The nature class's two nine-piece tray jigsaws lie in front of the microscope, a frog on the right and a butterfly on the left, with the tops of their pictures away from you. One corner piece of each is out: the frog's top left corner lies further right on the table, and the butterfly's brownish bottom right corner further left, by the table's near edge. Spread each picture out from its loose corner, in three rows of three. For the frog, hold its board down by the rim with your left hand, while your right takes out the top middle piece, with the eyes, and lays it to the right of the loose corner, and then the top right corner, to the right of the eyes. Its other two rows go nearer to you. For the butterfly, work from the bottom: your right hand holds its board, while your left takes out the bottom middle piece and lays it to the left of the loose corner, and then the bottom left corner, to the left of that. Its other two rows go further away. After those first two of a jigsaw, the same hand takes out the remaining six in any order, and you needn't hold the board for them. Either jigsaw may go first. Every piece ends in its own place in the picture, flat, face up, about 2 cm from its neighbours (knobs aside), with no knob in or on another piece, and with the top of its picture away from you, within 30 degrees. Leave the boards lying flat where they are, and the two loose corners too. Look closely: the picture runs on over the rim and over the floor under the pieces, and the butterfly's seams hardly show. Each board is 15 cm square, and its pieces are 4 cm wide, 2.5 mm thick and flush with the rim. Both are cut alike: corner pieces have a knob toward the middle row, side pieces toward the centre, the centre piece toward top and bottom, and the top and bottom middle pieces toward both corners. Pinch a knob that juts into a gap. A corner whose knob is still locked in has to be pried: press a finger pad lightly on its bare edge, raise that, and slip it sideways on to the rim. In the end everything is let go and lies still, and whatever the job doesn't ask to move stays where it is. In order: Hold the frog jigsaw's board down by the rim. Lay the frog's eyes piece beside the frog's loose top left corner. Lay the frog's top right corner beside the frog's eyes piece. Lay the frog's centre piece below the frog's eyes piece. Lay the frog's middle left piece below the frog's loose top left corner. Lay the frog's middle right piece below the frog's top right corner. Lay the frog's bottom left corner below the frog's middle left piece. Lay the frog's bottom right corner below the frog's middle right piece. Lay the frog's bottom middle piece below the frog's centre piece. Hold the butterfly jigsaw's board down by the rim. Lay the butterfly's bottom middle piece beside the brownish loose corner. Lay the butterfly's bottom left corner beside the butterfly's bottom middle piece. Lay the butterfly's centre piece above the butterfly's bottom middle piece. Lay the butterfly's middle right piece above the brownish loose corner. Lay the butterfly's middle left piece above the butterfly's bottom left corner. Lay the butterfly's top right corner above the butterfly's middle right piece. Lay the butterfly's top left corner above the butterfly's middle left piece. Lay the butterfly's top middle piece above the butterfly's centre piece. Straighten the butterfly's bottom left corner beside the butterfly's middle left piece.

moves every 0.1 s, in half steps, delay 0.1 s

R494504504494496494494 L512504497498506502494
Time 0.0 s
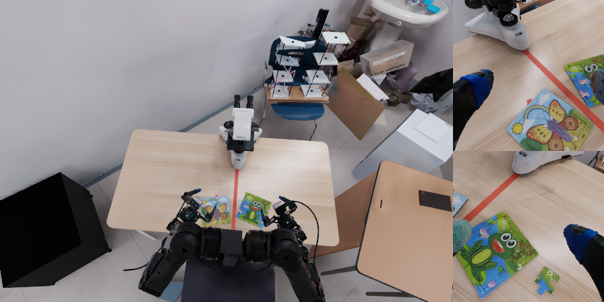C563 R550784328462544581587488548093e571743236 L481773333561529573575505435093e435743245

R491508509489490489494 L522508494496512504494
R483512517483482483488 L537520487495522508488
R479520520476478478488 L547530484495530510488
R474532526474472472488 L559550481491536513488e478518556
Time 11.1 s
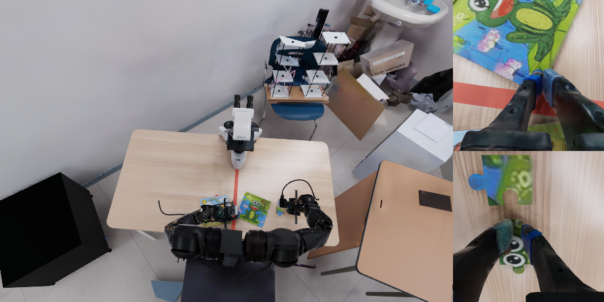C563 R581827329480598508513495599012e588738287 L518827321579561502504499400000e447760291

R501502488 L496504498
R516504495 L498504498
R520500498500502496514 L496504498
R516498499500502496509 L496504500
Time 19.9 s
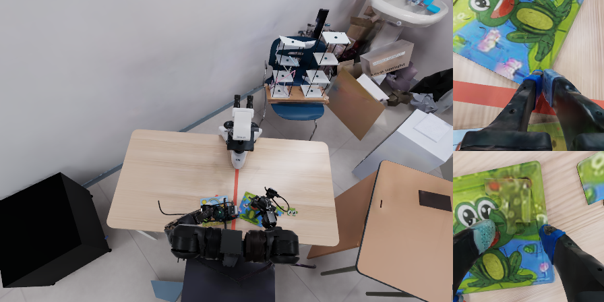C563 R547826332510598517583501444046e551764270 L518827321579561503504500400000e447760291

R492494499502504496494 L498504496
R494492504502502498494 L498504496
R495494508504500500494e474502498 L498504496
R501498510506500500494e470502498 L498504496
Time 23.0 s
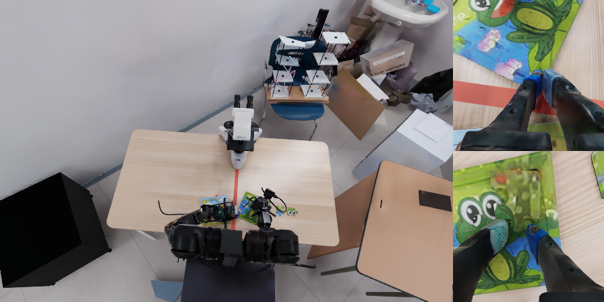C563 R545828332511598517583500444021e543764270 L518827321579561503504500400000e447760291

R500502498500500500494 L498504496
R500502500500500500489 L498502496
R500502500500500500491 L498504496
R500502498500500500493 L498504496
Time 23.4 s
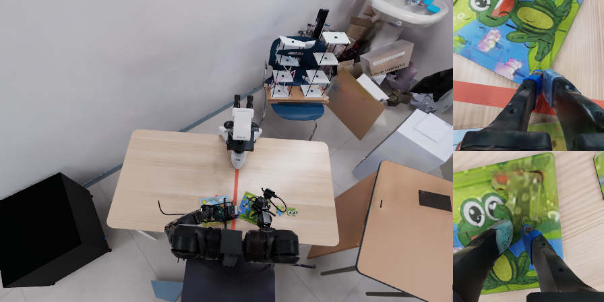C563 R545828332511598518583501444012e543764270 L518827321579561503504500400000e447760291

R500502498500500500495 L498502496
R500502498500500500495 L498504496
R500494502502500500504 L498504496
R500486506 L498504496
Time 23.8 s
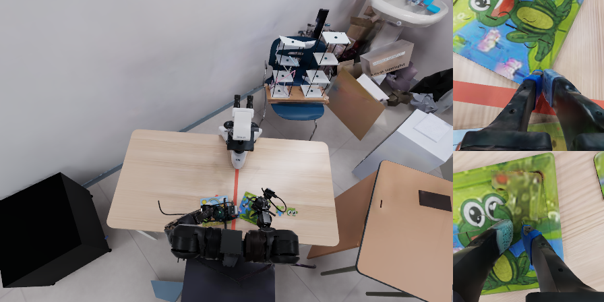C563 R545828332511598518583501444012e542764270 L518827321579561503504500400000e447760291

R500480506 L498504496
R501478508 L498504496
R522480502504494498500 L498504496
R546482494502490498500 L498504496
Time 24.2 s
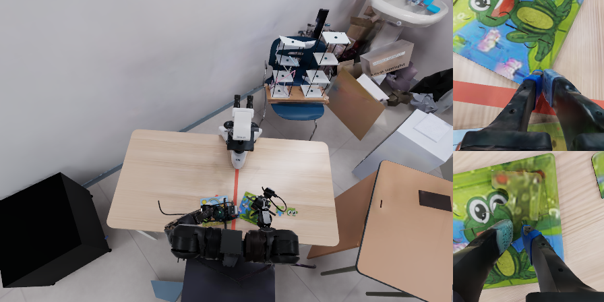C563 R545825333510598518583502444012e545764269 L518827321579561503504500400000e447760291

R585486483502482496500 L498504496
R609488480502478496500 L498504496
R630492472500474494500 L498504496
R638492471500470494500 L498504496
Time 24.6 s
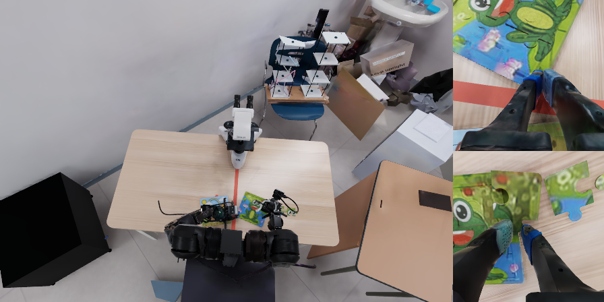C563 R559824329506598519590503456012e553763265 L518827321579561503504500400000e447760291

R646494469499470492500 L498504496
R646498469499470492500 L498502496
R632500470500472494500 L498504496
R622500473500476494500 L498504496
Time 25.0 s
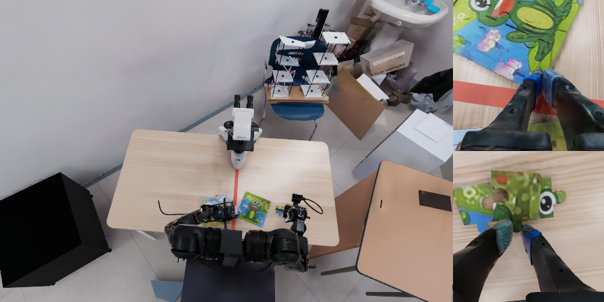C563 R587824322503598521598502479012e568758262 L518827321579561503504500400000e447760291

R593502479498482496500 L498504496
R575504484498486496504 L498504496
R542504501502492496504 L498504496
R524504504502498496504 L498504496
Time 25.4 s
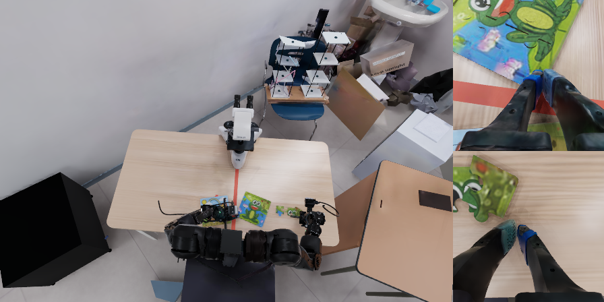C563 R600827317501598520599501487002e575754263 L518827321579561503504500400000e447760291

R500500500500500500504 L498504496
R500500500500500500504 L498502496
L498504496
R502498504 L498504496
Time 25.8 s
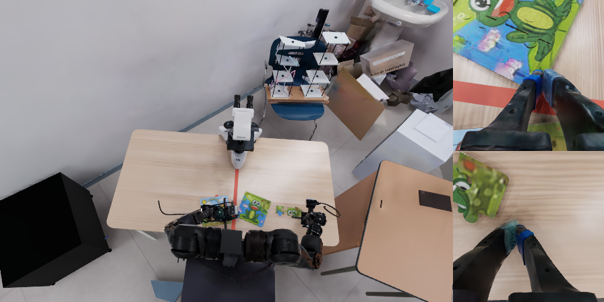C563 R600828317501598519599501487000e576754264 L518827321579561503504500400000e447760291

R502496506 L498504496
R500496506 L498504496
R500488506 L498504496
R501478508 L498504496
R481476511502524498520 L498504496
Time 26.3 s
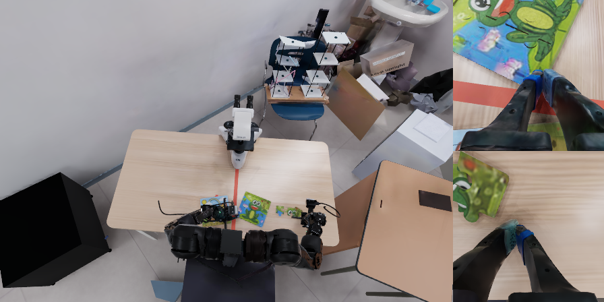C563 R600827317501598520599502487000e575754263 L518827321579561503504500400000e447760291

R463476517502550496520 L498504496
R438490525504558500513 L498504496
R436500525504558502500 L498504496
R461504517502534502500 L498504496
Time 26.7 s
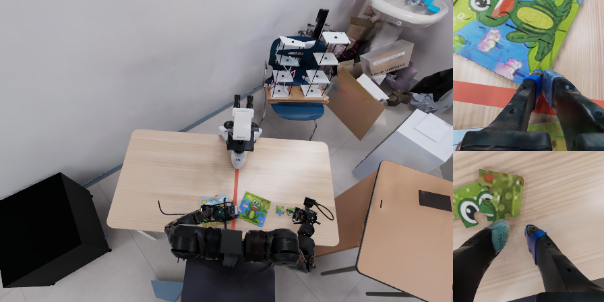C563 R593825319510598518589499454019e569757262 L518827321579561503504500400000e447760291

R483502515504508502500 L498504496
R499500508 L498504496
R496500506 L498504496
R496498506 L498504496
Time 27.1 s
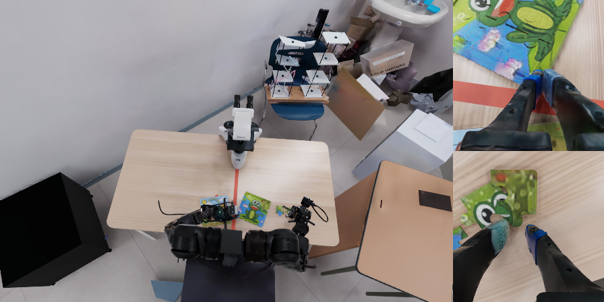C563 R590825321511598517584500445020e565759263 L518827321579561503504500400000e447760291

R494498506 L498504496
R494498506 L498504496
R496498506 L498504496
R498498504 L498504496
L498504496
L498504496
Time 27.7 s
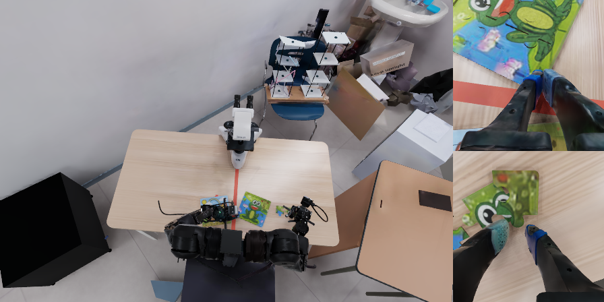C563 R590825321511598518584500445020e565759263 L518827321579561503504500400000e447760291

L498504496
R500504500 L498504496
R500508500 L498502496
R500510500 L498504496
R498512498 L498504496
R498512498 L498504496
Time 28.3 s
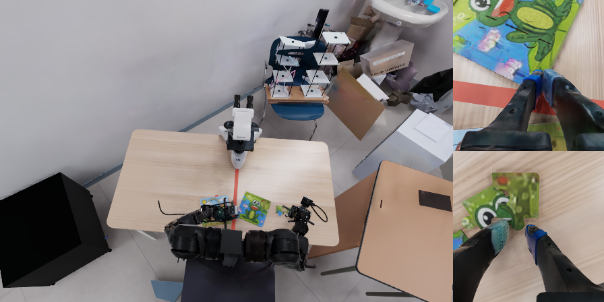C563 R590826321512598518584500445020e565760263 L518827321579561503504500400000e447760291

R498510498 L498504496
R500506498 L498504496
L498502496
L498504496
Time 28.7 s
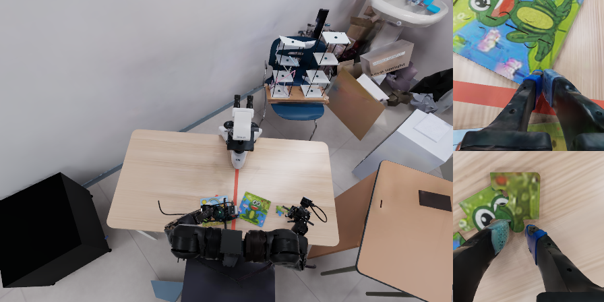C563 R590828321512598518584500445020e565760264 L518827321579561503504500400000e447760291

L498504496
L498504496
L498504496
L498504496
L498504496
R500502500 L498504496
R500504500 L498504496
L498504496
L498504496
L498504496
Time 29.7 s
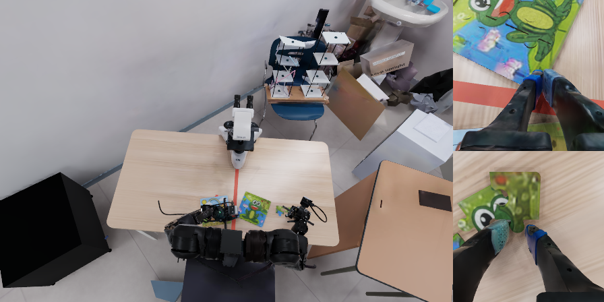C563 R590828321512598518584500445020e565760264 L518827321579561503504500400000e447760291

L498504496
L498504496
L498504496
L498504496
L498504496
L498504496
R500500498 L498504496
R500500498498500500494 L498504496
R500500500498500500494 L498504496
R500500498500500500490 L498504496
R502500498500500500491 L498504496
R502498498500502500493 L498504496
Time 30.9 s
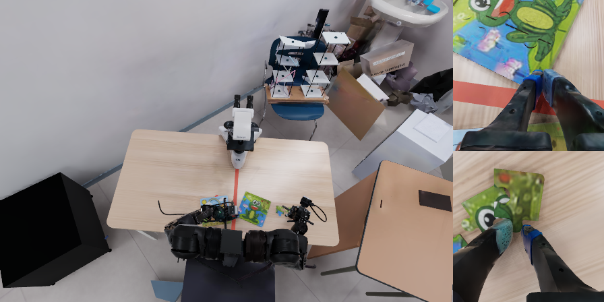C563 R590828322512598519584501446012e565760264 L518827321579561503504500400000e447760291

R502498498500502500495 L498502496
R500500498500500500495 L498504496
R498492504502498500504 L498504496
R499484510 L498504496
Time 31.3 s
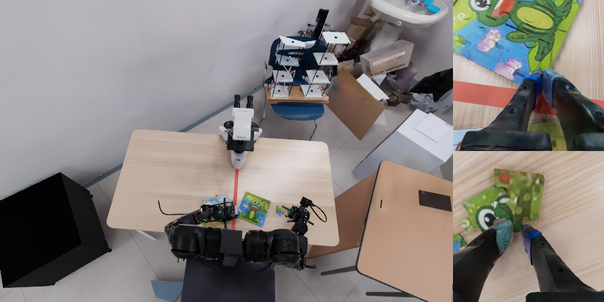C563 R590828322511598519584500446012e565760264 L518827321579561503504500400000e447760291

R501480510 L498504496
R503478510 L498504496
R532476502504474498500 L498504496
R558476494502448498500 L498504496
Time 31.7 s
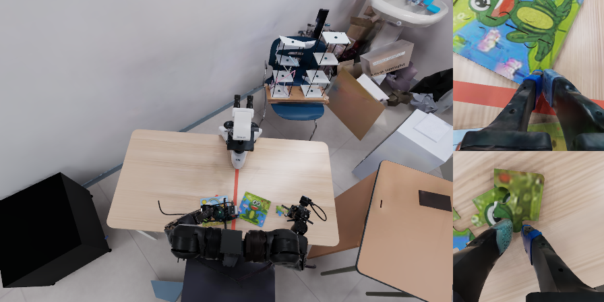C563 R588826322508598520586503450012e566759264 L518827321579561503504500400000e447760291

R585486485499440492500 L498502496
R585502487499438492500 L498502496
R554510492498464494500 L498504496
R530506502500492496500 L498504496
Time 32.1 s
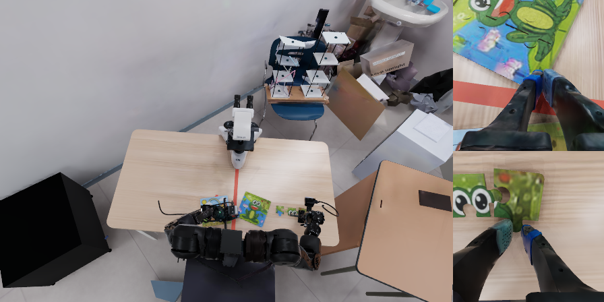C563 R600827318502598520599501489012e575754264 L518827321579561503504500400000e447760291

R515500509 L498504496
R513498509 L498504496
R513494511 L498502496
R511490511 L498504496
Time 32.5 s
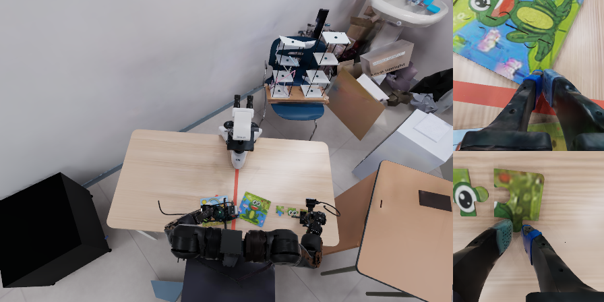C563 R600828318501598520599501489012e576754265 L518827321579561503504500400000e447760291

R511490511 L498504496
R511490509 L498504496
R511490509 L498504496
R511492507 L498502496
R510492505 L498504496
R506496504 L498504496
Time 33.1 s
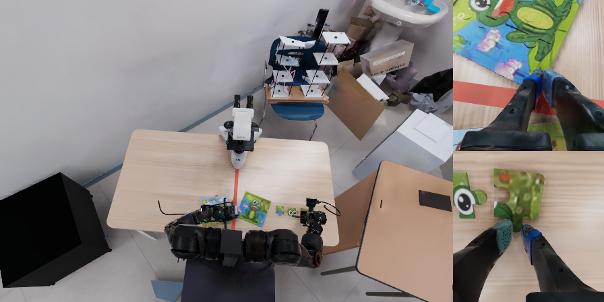C563 R602827319502598521599500489012e576754265 L518827321579561503504500400000e447760291

L498504496
L498502496
L498504496
L498504496
R498500496 L498504496
R495502492 L498504496
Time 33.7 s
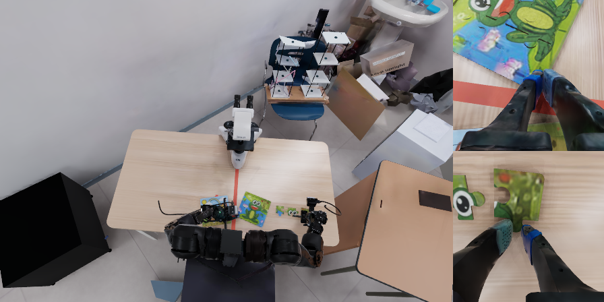C563 R602827319502598521599500489012e576753265 L518827321579561503504500400000e447760291

R497504492 L498504496
R497508492 L498504496
R498506496500502500514 L502500496
R498504496498502500509 L504496496e493494511
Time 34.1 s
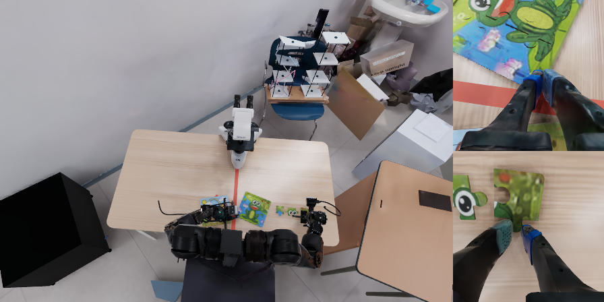C563 R601827319502597522599500490016e576753265 L518827321579561503504500400000e446760291

R498492496 L504484496e485490511
R498480496 L504472496
R480478502 L490466497500500502520
R466480507500506498500 L480460496500498502520
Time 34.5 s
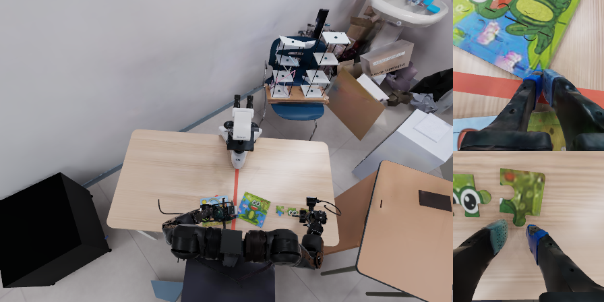C563 R601825319503598521599500490021e576753264 L515827321575566503504500400004e443758291

R433488515500508502500 L455452493499494508512
R403496519500510506500 L437448493497494516500
R380502525500510506500 L423446492498494520500e431442491
R370502530500512506500 L419444492498494522500e433436493
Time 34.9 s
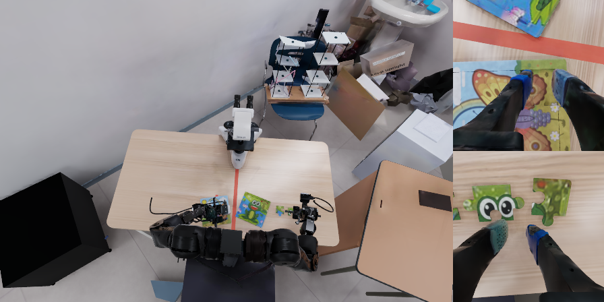C563 R590821323506597521599497483021e572756262 L499821320562578505509499400019e432751288

R358504535500514506500 L421454490498496524500
R355502539500514506500 L431458495499494518500
R355502539501514508500 L453468494499496512500
R361502539503514508500 L467478492499498508500
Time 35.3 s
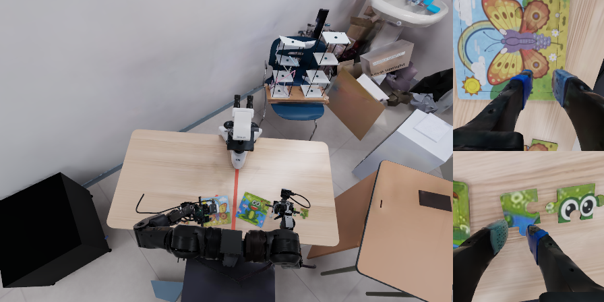C563 R566822329509598520596496473021e560761265 L479816318542590506514500401019e422740286

R374506534501512508500 L498484496
R386510527499510508500 L520488498499500490500
R413514519498508506500 L524488498499500490500
R427518514498506506500 L524488498499500490500
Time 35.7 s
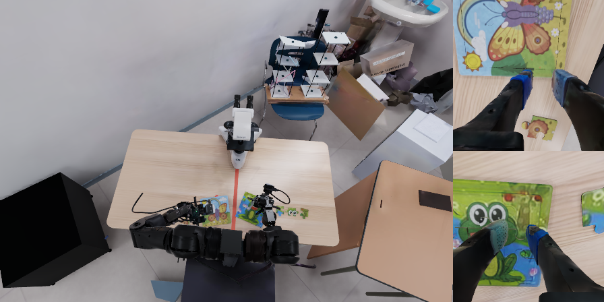C563 R546822336509597520594498466021e549764272 L474815318537593506515500401019e420737286

R456520505 L524488498501500490500
R472518500 L524488500501500490500
R484512499 L516494499500500494500
R482508499 L510496499
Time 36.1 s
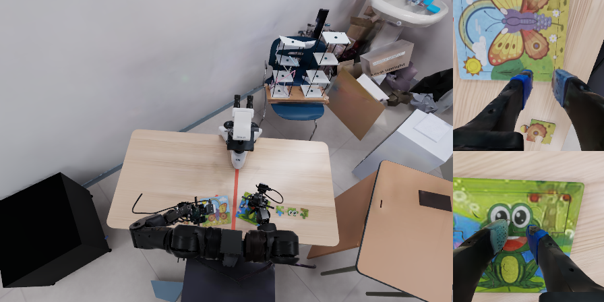C563 R541826337510598520593498464021e545764274 L476814318540592506516500401019e420737286

R480504500 L508496499e499494508
R480502500e500500502 L504498500e499494508
R480500500e502500502
R490500499 L498500504
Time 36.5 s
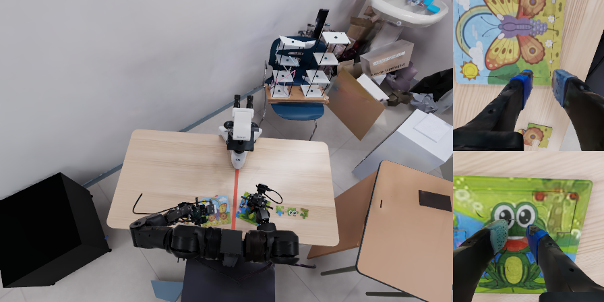C563 R539827337508598520593500464021e545764275 L477813317541591505515499401019e420737286

hold
hold
hold
hold
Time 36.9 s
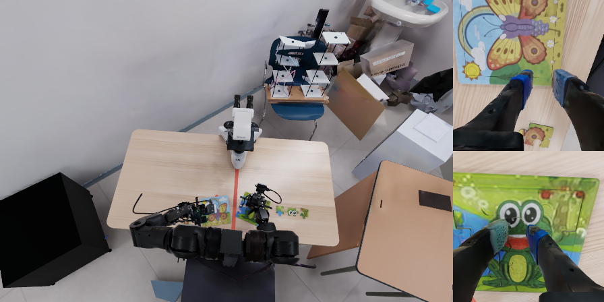C563 R538826337507598520593500464021e545764275 L477813317541591506515499401019e420737286

R500504498
R500508498
R500510496
R498508496
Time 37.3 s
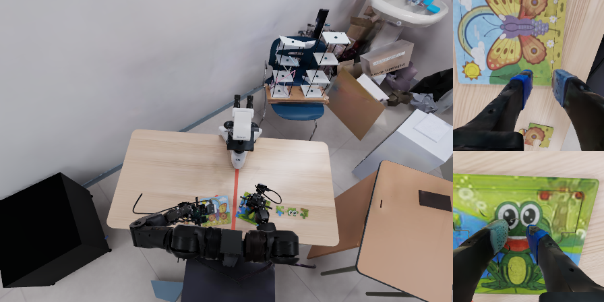C563 R539827337508598520593500463021e545764275 L477813317541591506515499401019e420737287

R498504498
R496502498
R496502498
R496502498
R496500498
R496500500
R496500500
R496500498
R496500498
hold
R498502502
hold
R498504500500502500494
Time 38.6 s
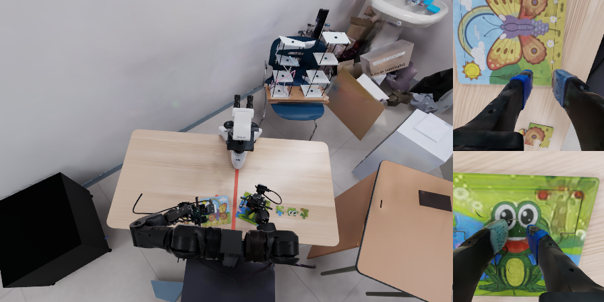C563 R539828337508598520593500463021e545764275 L477813317541591506515499401019e420736287

R498502498500502500494
R498502498500500500489
R496502498500500500491
R496502498500500500493
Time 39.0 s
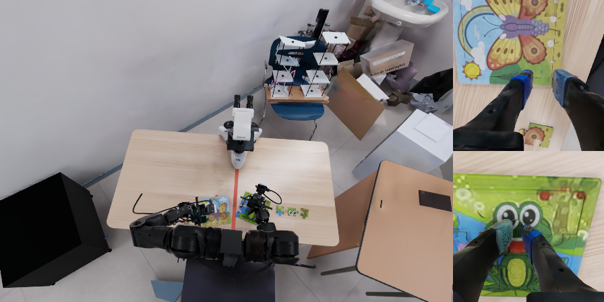C563 R539828338508598520593500463012e545764275 L477813317541591506515499401019e420736287

R496502498500500500495
R496502498500500500495
R496494504502500500504
R495488508504500502500
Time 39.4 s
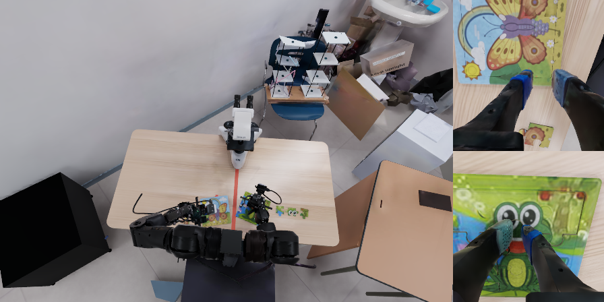C563 R539828338508598520593500463012e544764275 L477813317541591506515499401019e420736287

R495486510
R497484510504500502500
R496484506
R498482504
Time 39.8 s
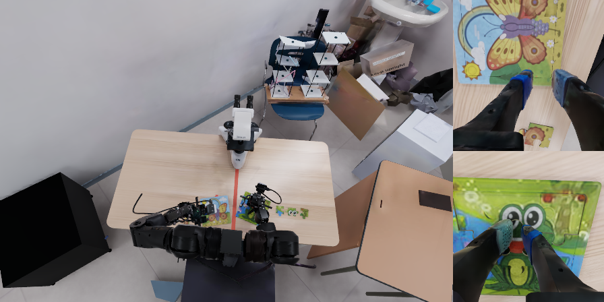C563 R538826339507597523593502463012e545764274 L477813317541591506515499401019e420736287

R517484493500496500500
R537484485500494500500
R574490472500490496500
R596492465500488494500
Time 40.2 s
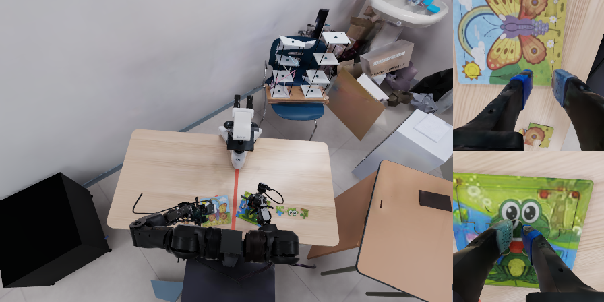C563 R541823337505597523594504466012e548764272 L477813317541591506515499401019e420736287

R613494457498486494500
R619494455498484494500
R627496452497484492500
R623498452500484494500
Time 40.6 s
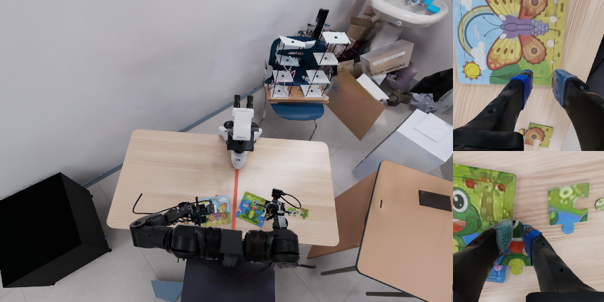C563 R560823328503598522597503476012e559762264 L477813317541591506515499401019e420736287

R613500457500484494500
R607502458497486492500
R584506468498490494500
R566508475498492494500
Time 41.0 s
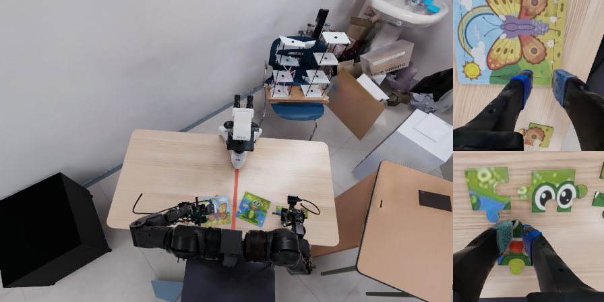C563 R579824320501598522599502486012e569757258 L477813317541591506515499401019e420736287

R537508489498494496500
R524508496
R514504503
R510500505
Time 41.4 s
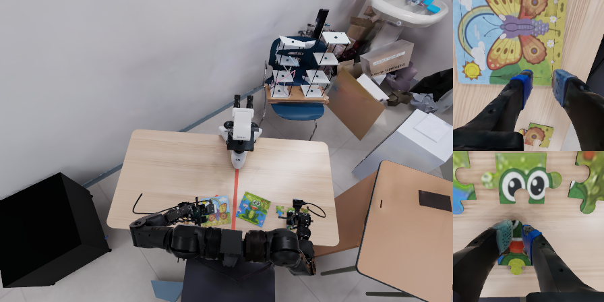C563 R584827317501598520599501488012e571755258 L477813317541591506515499401019e420736287

R509496507
R508494505
R508494505
R508494505
